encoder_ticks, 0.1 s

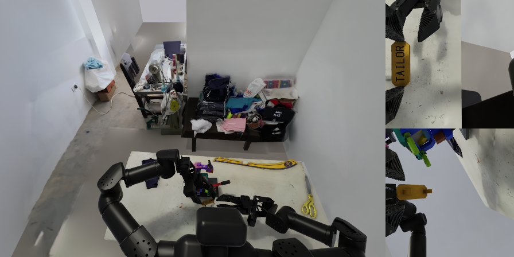R joints -56 -78 96 -124 100 13 -43, 276 -43 178, 2 100 0, -87 1 49, 38. L joints -86 50 -91 -114 18 -26 -68, 277 7 173, -38 -50 -78, -20 87 -45, 67. Camera -62 75 1182, 63 3 -77, 7 -100 1
1416,1165,3140,641,3184,2193,1563,38,1065,2619,1014,756,2258,1752,1275,67

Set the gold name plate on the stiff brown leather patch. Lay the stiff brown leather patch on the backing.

1415,1125,3146,640,3029,2099,1525,38,1021,2598,1021,781,2255,1771,1215,54
